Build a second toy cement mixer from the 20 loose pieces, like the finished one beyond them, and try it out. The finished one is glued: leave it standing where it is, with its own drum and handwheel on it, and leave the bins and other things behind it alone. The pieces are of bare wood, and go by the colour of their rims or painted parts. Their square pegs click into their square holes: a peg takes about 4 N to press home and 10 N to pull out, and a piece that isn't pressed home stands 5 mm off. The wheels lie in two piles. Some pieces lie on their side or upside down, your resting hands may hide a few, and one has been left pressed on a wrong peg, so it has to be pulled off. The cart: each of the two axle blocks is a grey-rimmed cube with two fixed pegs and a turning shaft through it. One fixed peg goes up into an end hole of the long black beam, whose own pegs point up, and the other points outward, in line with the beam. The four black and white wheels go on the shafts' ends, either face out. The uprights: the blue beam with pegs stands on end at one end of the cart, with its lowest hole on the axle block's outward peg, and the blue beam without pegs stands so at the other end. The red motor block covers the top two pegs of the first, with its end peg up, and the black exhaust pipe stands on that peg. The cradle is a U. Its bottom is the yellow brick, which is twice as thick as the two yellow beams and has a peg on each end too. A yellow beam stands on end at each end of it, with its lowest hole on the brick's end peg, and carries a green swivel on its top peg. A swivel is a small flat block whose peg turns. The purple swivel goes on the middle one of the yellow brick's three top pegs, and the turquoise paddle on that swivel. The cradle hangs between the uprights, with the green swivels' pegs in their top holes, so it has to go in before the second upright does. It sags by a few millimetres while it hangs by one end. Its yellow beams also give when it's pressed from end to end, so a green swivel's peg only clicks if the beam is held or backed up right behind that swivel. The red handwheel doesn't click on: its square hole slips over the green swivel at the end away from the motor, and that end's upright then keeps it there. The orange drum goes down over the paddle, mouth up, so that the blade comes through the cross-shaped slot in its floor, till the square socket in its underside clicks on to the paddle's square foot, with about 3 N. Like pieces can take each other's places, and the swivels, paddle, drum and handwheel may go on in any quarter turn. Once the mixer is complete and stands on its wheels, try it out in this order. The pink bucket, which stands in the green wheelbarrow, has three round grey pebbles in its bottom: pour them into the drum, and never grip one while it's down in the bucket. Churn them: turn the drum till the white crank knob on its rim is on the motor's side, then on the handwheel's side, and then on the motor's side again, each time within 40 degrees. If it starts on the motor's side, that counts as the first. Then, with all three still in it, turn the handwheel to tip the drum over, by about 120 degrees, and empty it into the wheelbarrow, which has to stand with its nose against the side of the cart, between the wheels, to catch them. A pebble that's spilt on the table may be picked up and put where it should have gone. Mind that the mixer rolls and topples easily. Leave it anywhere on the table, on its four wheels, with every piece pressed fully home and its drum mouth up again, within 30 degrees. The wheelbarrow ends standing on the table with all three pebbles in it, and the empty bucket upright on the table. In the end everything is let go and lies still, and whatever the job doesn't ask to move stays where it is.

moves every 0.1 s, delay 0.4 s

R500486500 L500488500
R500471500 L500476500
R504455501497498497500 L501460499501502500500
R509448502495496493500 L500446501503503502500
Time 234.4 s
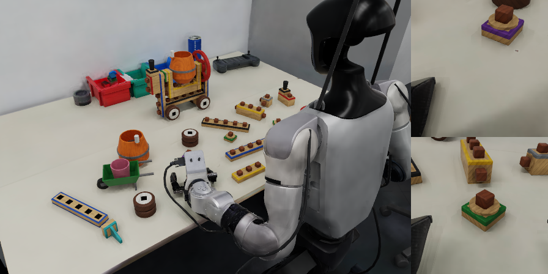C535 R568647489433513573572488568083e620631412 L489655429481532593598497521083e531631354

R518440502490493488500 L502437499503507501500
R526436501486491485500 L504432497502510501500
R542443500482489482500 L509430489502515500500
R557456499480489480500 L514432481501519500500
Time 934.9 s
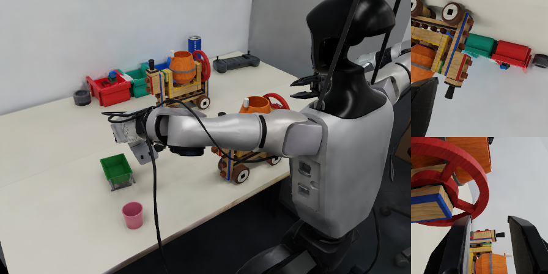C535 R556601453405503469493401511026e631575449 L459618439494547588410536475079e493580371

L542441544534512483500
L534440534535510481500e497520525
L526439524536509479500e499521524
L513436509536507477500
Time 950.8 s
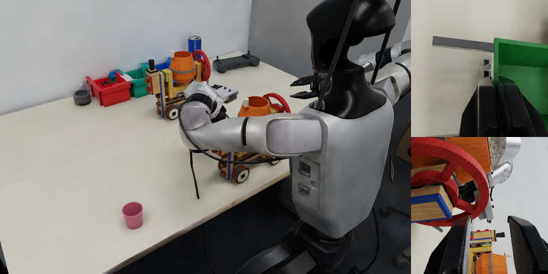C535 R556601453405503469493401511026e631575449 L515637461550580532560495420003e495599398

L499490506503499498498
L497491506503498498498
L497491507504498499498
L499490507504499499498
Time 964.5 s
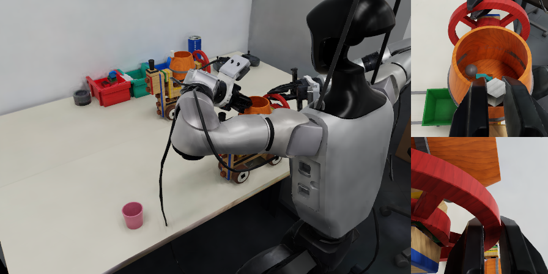C535 R541603450403507477490401512010e626578456 L525602433570553549559496420011e497575363

hold
hold
hold
L497500507500500500505
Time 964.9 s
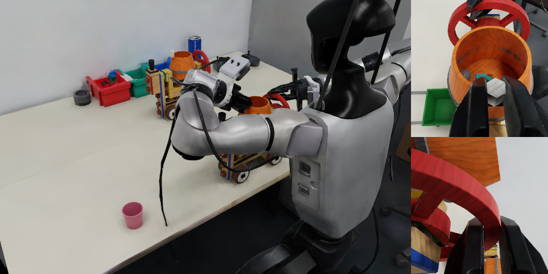C535 R541603450403506477491401513010e626578456 L525602433570553549559496420011e497575363

L494500515
L494500522
L496500524
L502500523
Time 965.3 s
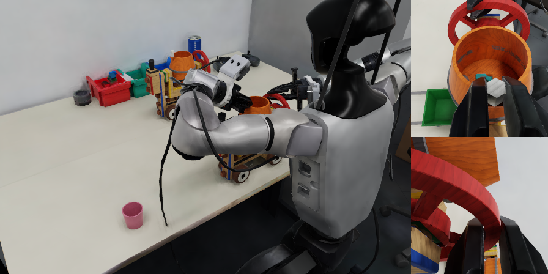C535 R541603450403506477491401513010e626578456 L525602434570553549559496419011e496576364

L507500521
L512500517
L516501515
L520501510
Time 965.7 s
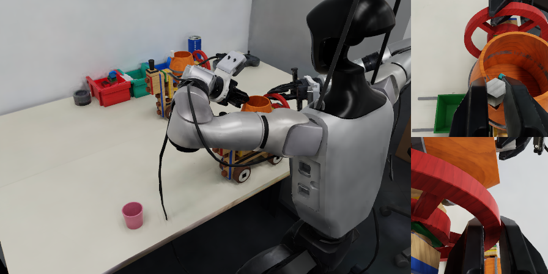C535 R541603450403506477491401513010e626578456 L524602440570552549559496420011e494576370

L522501506
L523501499
L524501495
L522501489
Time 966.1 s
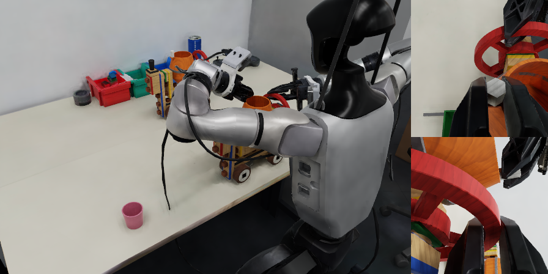C535 R541603450403506477491401513010e626578456 L529602447570552550560496420011e493576377

L521502485
L513502488
L506502494
L501502498
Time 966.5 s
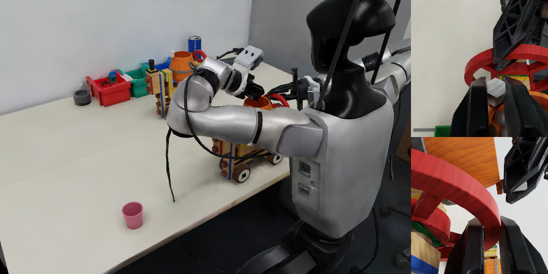C535 R541603449403506476491401513010e626578456 L536601447569552550560497420011e493576378

L500502499
L500502499
L500502499
hold
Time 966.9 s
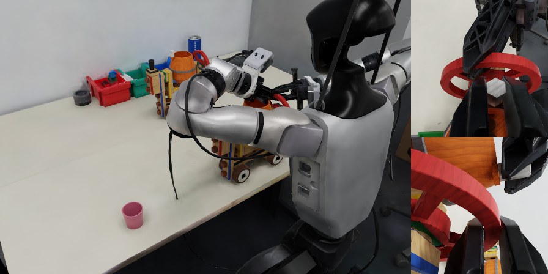C535 R541603449403506476491401513010e626578456 L540601444570552549559496420011e493575377

hold
hold
hold
hold
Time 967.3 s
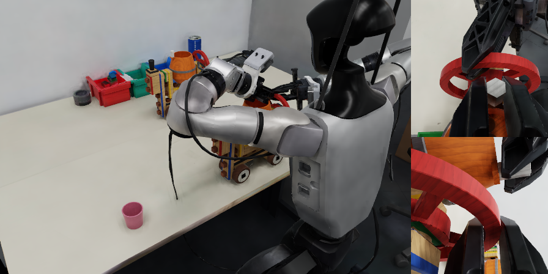C535 R541603449403506477491401513010e626578456 L540601444570552549559496419011e493575377

hold
hold
hold
hold
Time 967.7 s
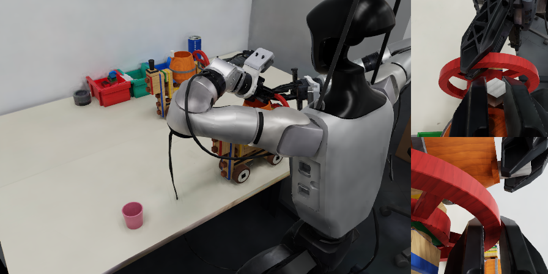C535 R541603449403506477491401513010e626578456 L540601444570552549559497419011e493575377

hold
L493501506
L487501511
L480500513
L476500512
L475500505
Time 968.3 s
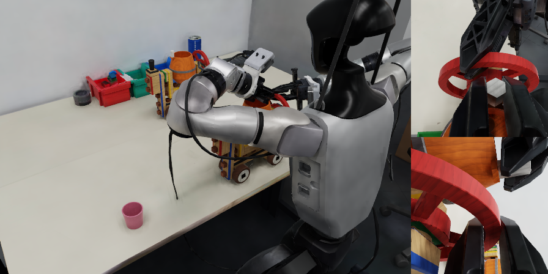C535 R541603450403506477491401513010e626578456 L540601444570552549559496419011e493575378

L476500500
L478500493
L480500489
L484500483
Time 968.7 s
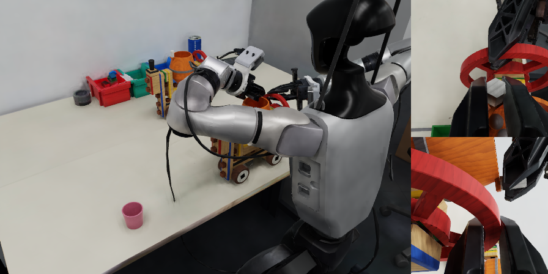C535 R541603450403506477491401513010e626578456 L533602447570552549560496420011e493576378

L488500481
L495499478
L500499478
L506499477
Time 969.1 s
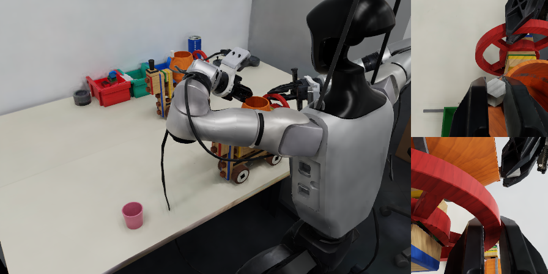C535 R541603450403506477491401513010e626578456 L526602445569553550561496421011e493576374

L510499478
L509499486
L506500493
L503500498
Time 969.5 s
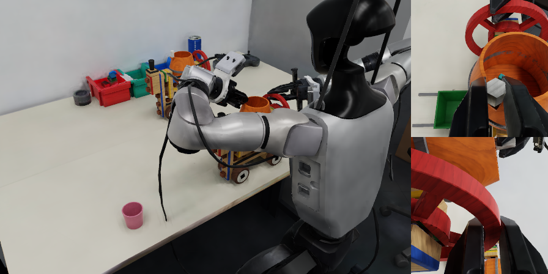C535 R541603450403506477491401513010e626578456 L523602437569553550561496421011e495576366

L502499499
L502499500
L502499500
L502500500
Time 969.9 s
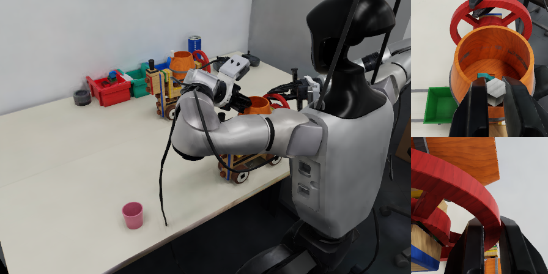C535 R541603450403506477491401513010e626578456 L524602433569553550560497420011e497575363

L502500500
L503499499
L502500499
L502500499
L502499500
L502499500
L502500500
L502499499
L502499499
L502500500
L502500500
L502500500
L502500500
L502499499
L502499499
L502500500
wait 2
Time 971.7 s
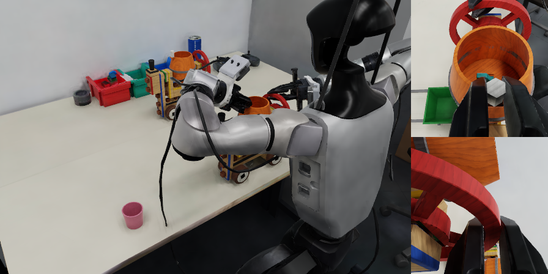C535 R541603450403506477491401513010e626578456 L525602433569553550560497420011e497575362

L502499499500501500524
L502499499500501500524
L501498500501500500516
hold
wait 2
